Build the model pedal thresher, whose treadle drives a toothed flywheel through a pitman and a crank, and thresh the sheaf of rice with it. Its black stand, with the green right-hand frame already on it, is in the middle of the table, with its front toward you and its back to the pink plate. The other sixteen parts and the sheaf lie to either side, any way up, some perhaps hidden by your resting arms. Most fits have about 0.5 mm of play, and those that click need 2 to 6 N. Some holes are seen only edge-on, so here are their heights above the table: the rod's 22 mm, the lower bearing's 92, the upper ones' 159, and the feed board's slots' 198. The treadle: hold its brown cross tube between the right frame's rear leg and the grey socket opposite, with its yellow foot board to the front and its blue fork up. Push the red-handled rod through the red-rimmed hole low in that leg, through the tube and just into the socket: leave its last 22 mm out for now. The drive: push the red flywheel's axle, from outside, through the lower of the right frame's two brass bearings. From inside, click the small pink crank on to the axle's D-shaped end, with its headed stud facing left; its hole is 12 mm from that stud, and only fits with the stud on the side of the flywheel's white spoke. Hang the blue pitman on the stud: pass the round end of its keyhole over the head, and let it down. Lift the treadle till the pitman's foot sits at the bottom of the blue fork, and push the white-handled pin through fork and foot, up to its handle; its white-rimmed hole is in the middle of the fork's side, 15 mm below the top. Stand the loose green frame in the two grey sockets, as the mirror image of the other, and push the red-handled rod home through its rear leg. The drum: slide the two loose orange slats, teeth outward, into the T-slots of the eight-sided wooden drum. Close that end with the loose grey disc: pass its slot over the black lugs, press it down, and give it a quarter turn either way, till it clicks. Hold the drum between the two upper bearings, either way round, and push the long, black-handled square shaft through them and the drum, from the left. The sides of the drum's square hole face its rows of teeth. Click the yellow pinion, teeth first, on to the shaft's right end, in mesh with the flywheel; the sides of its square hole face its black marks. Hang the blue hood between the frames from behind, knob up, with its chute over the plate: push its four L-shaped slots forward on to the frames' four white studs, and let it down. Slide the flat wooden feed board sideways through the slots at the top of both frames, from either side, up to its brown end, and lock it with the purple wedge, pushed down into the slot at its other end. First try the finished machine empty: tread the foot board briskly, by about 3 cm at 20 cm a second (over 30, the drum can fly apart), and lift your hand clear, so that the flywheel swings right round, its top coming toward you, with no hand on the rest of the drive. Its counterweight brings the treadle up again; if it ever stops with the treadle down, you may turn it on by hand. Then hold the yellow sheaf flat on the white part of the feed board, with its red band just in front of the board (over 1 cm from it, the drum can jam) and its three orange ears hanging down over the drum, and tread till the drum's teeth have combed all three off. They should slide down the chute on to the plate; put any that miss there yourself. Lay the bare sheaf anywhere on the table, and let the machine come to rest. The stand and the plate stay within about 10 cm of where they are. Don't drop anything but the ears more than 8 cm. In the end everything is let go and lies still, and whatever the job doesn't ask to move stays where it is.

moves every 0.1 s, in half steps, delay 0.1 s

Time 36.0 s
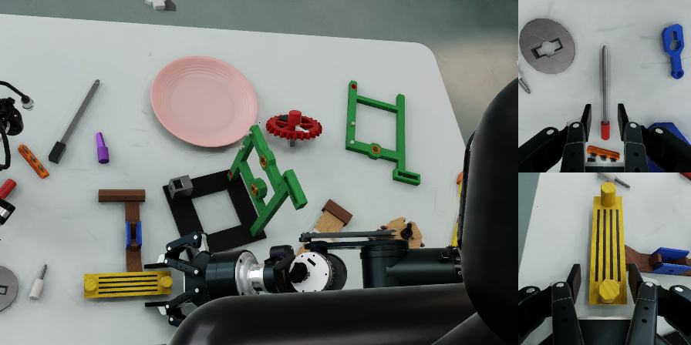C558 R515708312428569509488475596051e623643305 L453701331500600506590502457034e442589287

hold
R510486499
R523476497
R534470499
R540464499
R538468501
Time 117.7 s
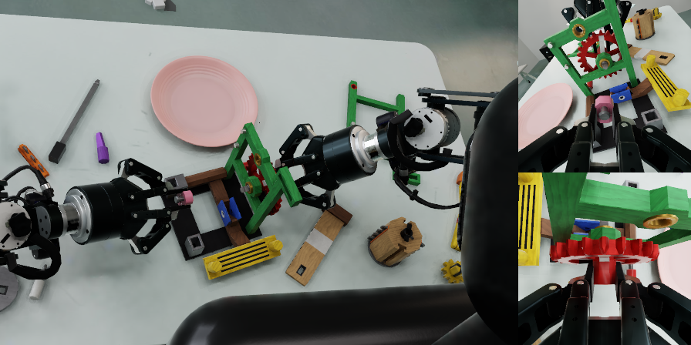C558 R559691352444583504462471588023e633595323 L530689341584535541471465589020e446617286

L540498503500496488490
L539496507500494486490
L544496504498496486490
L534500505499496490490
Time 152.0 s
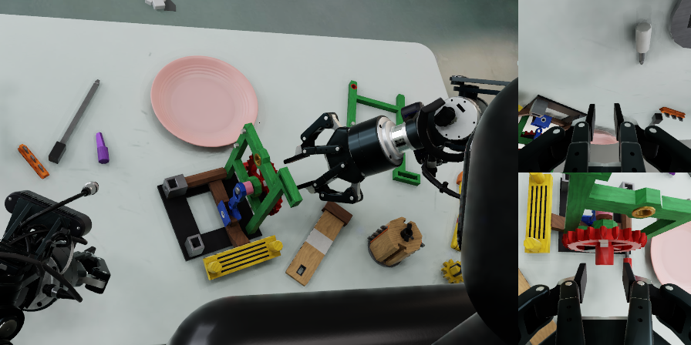C558 R565682352444583504462470588040e638587320 L490698319524583549593494465025e432603265

L459508460485482510500
L464506467489484509500
L472504470489488507500
L476504470489488505500
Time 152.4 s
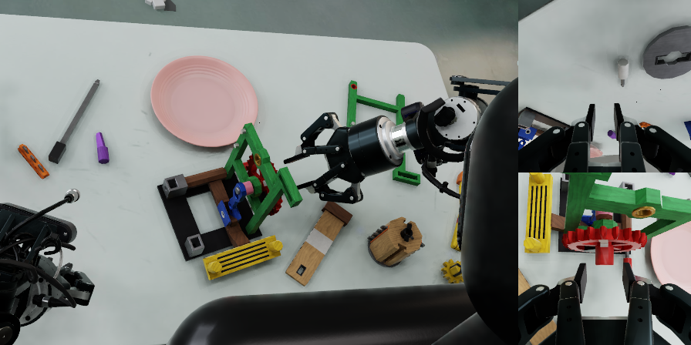C558 R565682352444583504462470588040e638587320 L483699311514589543597496476025e431602263

L479504475491490505500e496500485
L483504479493492505500
L488504484496494503500
L491502489496496501500
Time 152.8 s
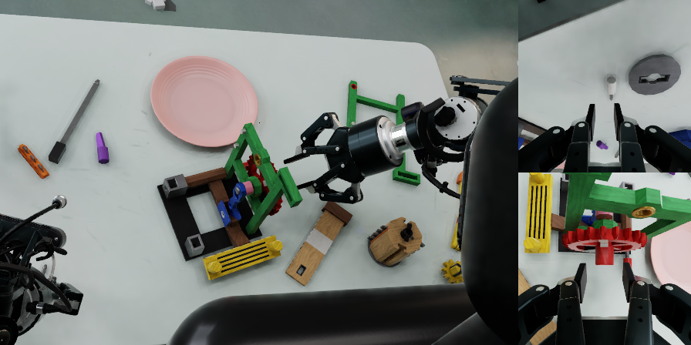C558 R565682352444583504462470588040e638587320 L479700307508591540598499482025e431601261

L491502489496496501500
L491502489498496502500
L491502489496496501500
L492502487496496503500
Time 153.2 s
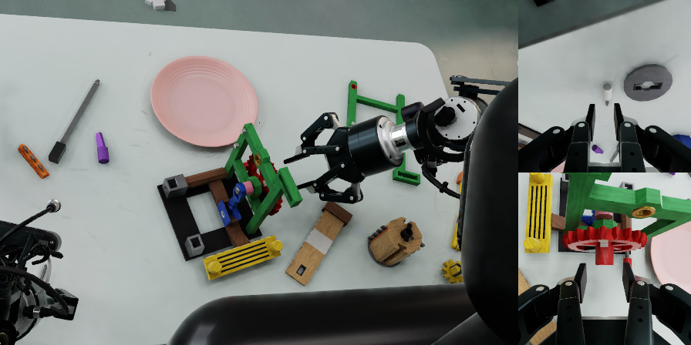C558 R565682352444583504462470588040e638587320 L477700305506593537599499485025e430601260

L493500493
hold
hold
hold
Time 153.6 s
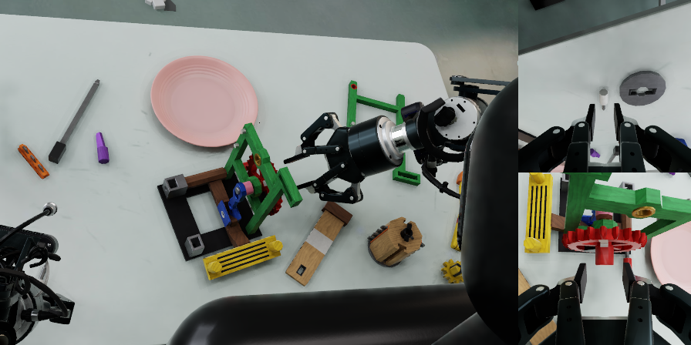C558 R565682352444583504462470588040e638587320 L476700304505593537599501486025e431601261

hold
L503514506
L502528512500504500500
L503524508
L501520506
L501520506498502500500
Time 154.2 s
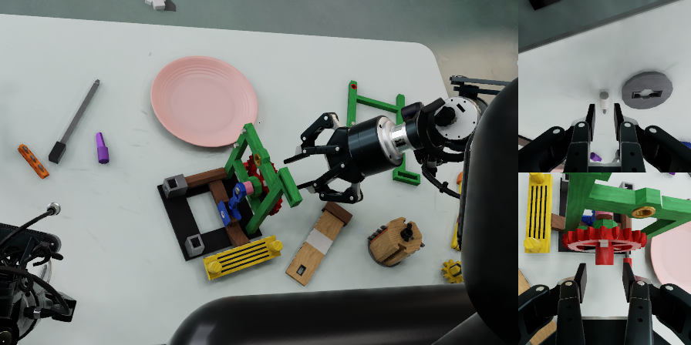C558 R565682352444583504462470588040e638587320 L477704306505593537599501484025e431604262

L501520506
L501516506
L501512504
L499512504
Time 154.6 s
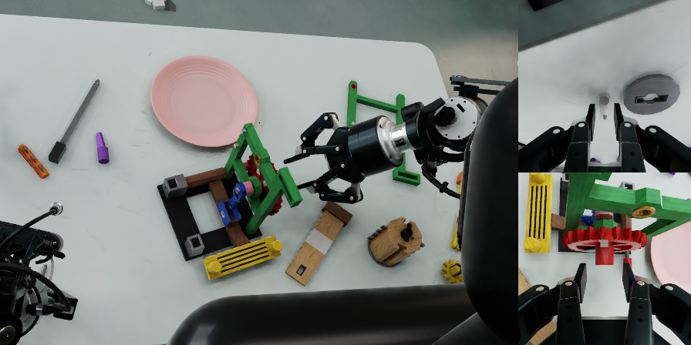C558 R565682352444583504462470588040e638587320 L477707307506593536599500484025e432606264

L499514504
L501516506
L502510502
L500504500500502500475
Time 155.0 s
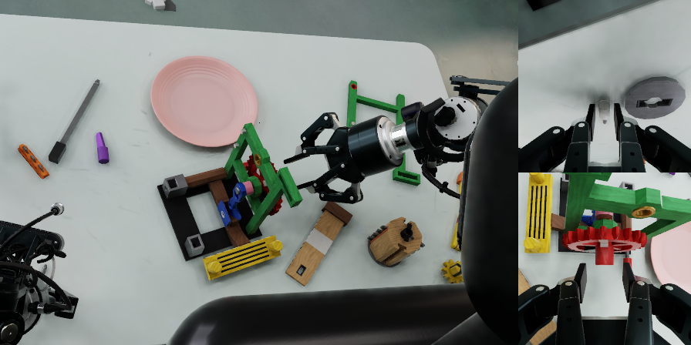C558 R565682352444583504462470588040e638587320 L477710308506593536599500484025e432607265

L500502500500502500475
L498502500500500500487
L498502500500500500489
L498502500500500500489
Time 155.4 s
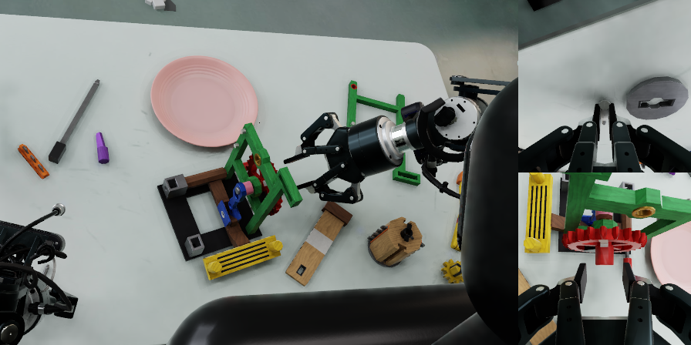C558 R565682352444583504462470588040e638587320 L477710308506593536599500483012e432607265

L498502500500500500489
hold
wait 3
R504504484499504506500 L498478500
R508508469498508512500 L498456500
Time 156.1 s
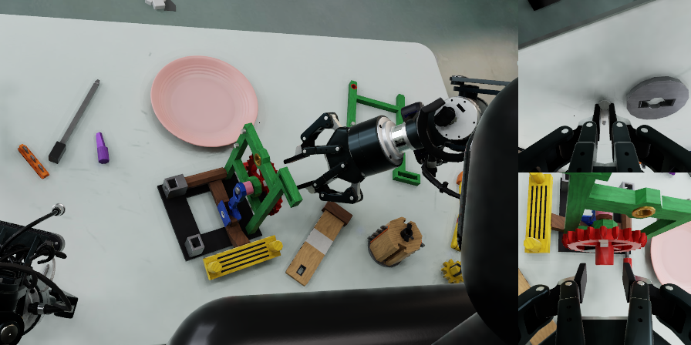C558 R565682351443582505464469588040e640588319 L477709307506593535599500483012e432606264

R513512449495512520500 L518452513503510496490
R514508443495516524500 L534462521505520493490
R518504444493522523500 L546476530507528491490
R515500450495524525500 L550486535507532491490
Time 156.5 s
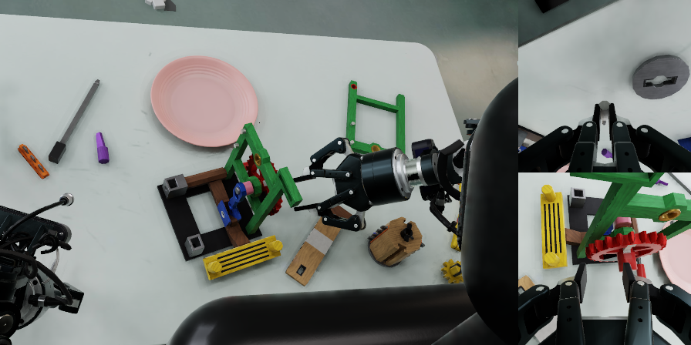C558 R567683341432572510479467592040e648591314 L483702310515592536596496471012e432603265

R512500455495526524500 L552494545505536493490
R514504459493528521500 L552500551505536495490
R511508467493526519500 L551502559505534495490
R512514471494526517500 L551504559503534494490
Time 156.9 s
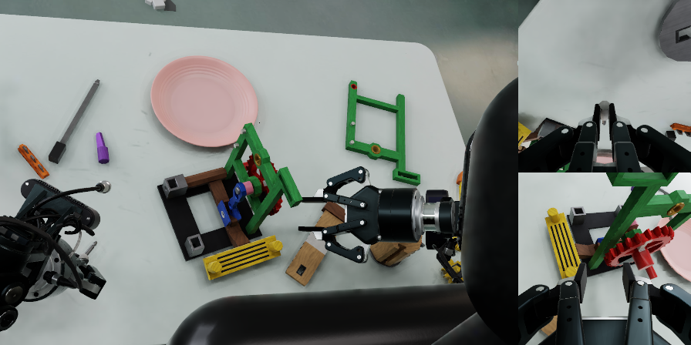C558 R569683334424561522502468595040e655596308 L493702319528590532585493447012e434604271

R507512479494518511500 L534500545504522497490
R507520477493518509500 L539498542504522497490
R507526479494524511500 L551500543503528496490
R505526476493518509500 L543498542504522497490
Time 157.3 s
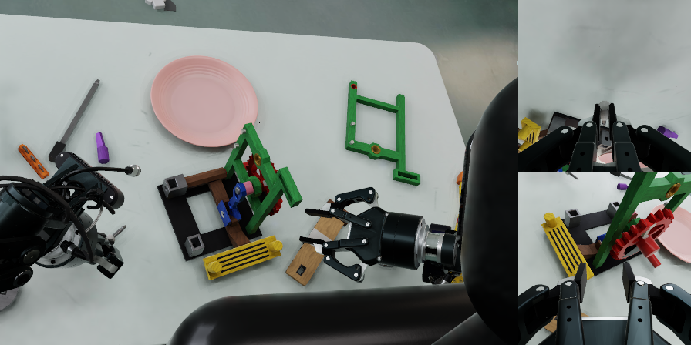C558 R571687331424555534520471594040e657602305 L501703327536589528573492432012e438606279

R503530474493516507500 L548496537503524496490
R503534478495520505500 L558494534503530496490
R501530476494514503500 L550492531504522497490
R499524478494510503500e505536480 L552492521503522496490
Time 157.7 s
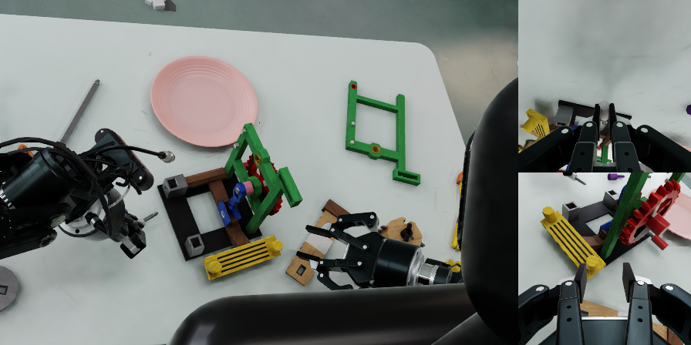C558 R572693327426554540532476592040e657609304 L511702334543587523561491421012e444608288

R500520486496512503500e507536475 L556490518503526496490
R502520484496510501500 L550488517503522496490
R499510492 L539490509502518498490
R498504498 L536492505500518498490
